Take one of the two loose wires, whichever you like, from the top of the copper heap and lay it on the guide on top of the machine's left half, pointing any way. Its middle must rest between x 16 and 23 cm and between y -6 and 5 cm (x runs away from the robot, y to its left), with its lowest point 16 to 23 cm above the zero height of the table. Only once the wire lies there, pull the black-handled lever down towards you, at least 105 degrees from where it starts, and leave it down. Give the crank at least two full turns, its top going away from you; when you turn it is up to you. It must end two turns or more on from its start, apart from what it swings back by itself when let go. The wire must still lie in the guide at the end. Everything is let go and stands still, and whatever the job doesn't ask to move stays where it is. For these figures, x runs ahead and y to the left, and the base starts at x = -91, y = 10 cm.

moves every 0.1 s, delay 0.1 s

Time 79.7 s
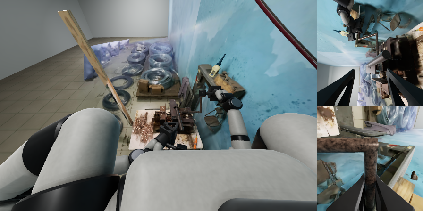C546 R597619392501567574503426567015e585605267 L527610317569522569498596471058e419571259

R502528515492500500500
R500532513492500500500
R500527511493500500500
R499529507493500500500
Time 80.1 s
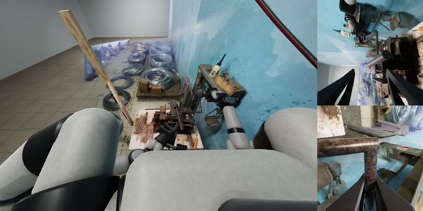C546 R599631397502575567504433575015e585601274 L527610317569522569498596471058e419571259

R498533505492499499500
R497527504494499499500
R497526499494499500512
R496530495494499500512
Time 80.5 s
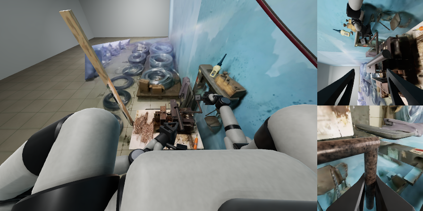C546 R600643398502581559505441580017e585599279 L527610317569522569498596471058e419571259

R495534490494499500508e503497502
R494531489494499500500e503498499
R496523489496499500500
R499520488496500500500
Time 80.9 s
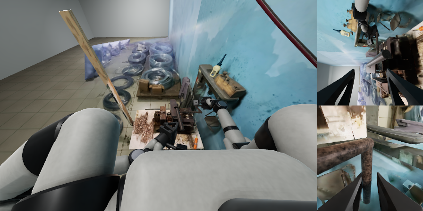C546 R598654394502585552504448585027e585599279 L527610317569522569498596471058e419571259

R499504490499500499500
R498494490501500499500
R497480486503499500500
R498469483505499500500
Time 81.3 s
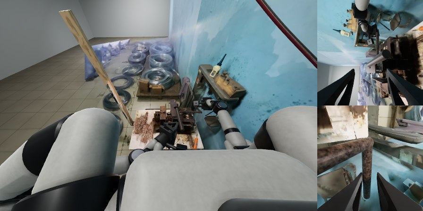C546 R597652392502584554503446584027e586601275 L527610317569522569498596471058e419571259

R500468473510499500530
R499479461512499502530
R497503453511498502517
R496516453510497502500e501510443
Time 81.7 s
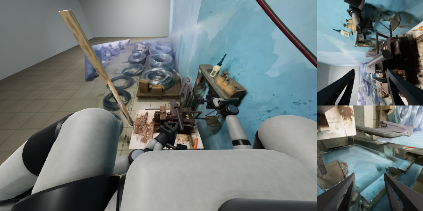C546 R599634383501572569503431572055e587606260 L527610317569522569498596471058e419571259

R494517463507497502500e501505457
R497523467506498501500
R495526469508497502500
R495531466506497503500
